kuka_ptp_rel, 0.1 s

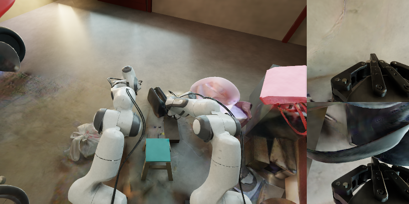R joints -1 45 14 -99 26 167 46, 752 -102 54, 39 33 -86, 80 34 49, 0. L joints -16 49 18 -74 -24 133 107, 810 201 133, 25 -9 -96, 96 -14 26, 0. Camera -114 45 1134, 65 0 -76, 4 -100 3

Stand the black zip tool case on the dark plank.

R: PTP_REL {A1 1.81, A2 -0.69, A3 -1.30, A4 -0.66, A5 0.76, A6 -0.44, A7 3.39}
R: GRIP(0.4)
L: PTP_REL {A1 0.00, A2 0.00, A3 0.01, A4 0.00, A5 0.00, A6 0.00, A7 -0.05}
L: GRIP(0.0)
